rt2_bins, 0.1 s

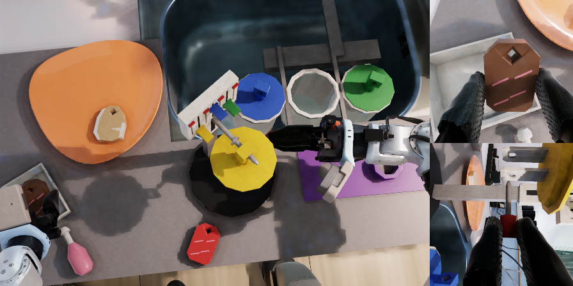R 317 -95 144, 36 93 -9, 4 8 100, 13. L 336 289 72, 72 -4 -70, -2 -100 4, 42. Camera 163 45 803, 25 -7 -97, -28 -96 0

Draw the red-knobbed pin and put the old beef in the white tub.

0 128 128 128 128 128 128 245 128 128 122 128 129 128 154
